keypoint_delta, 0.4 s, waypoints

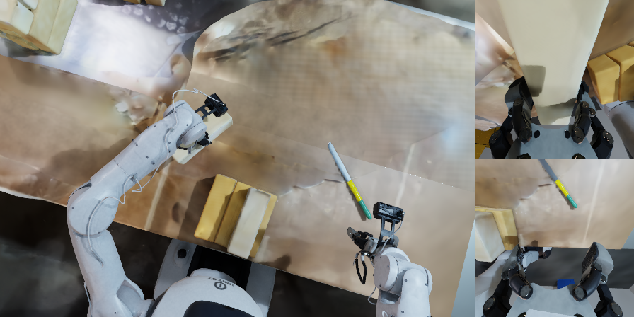R 375 1013 -154, 7 97 25, 96 0 -28, 116. L -134 1134 161, 4 100 3, 65 0 -76, 82. Camera 1331, 0 100 7, 100 0 0

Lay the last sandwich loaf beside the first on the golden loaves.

R500500500495500501504500499 L535489341515500535482499482
